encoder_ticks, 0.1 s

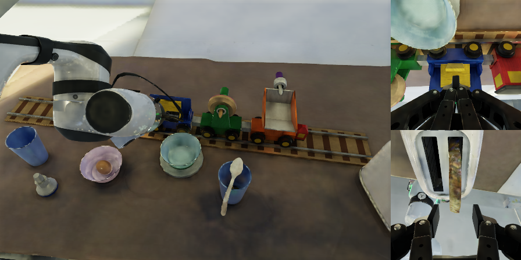R joints -18 -8 9 -113 -10 77 -21, 371 -501 271, -49 -12 -86, 23 -97 0, 44. L joints -32 -5 6 -142 74 168 93, 520 158 134, 67 -6 -74, 9 100 1, 1. Camera 9 2 705, 63 8 -77, 9 -100 -3
1847,1955,2152,758,1940,2921,1809,44,1681,1987,2111,432,2887,3959,3110,1

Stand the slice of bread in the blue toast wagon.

1846,1935,2146,703,1940,2956,1809,44,1681,1987,2111,432,2887,3959,3110,0
